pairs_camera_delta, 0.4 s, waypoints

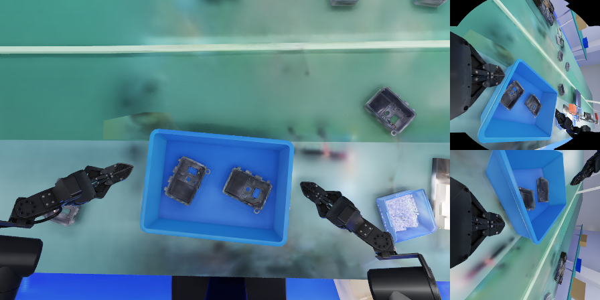R 246 105 799, -56 -46 69, 62 -79 -2, 0. L -268 52 728, 65 -32 69, 43 90 1, 0. Camera 881, -3 -7 -100

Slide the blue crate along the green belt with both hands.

R: position x=+0 y=+0 z=+0 rotation rx=+0.0 ry=+0.0 rz=-0.1 | L: position x=+7 y=+7 z=+58 rotation rx=+0.5 ry=+3.8 rz=-2.6
